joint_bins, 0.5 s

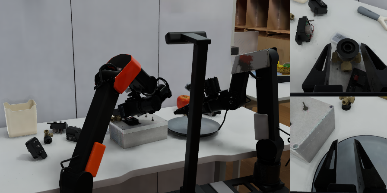R joints 27 97 -16 -62 8 -4, 321 -140 91, 76 55 -34, 59 -81 2, 23. L joints -56 121 -85 36 71 -73, 351 105 112, 82 46 -34, 50 -87 2, 44. Camera -902 494 528, 89 -36 -26, -38 -93 0

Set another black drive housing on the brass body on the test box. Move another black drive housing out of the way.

134 128 114 147 124 130 64 116 138 87 206 128 79 120
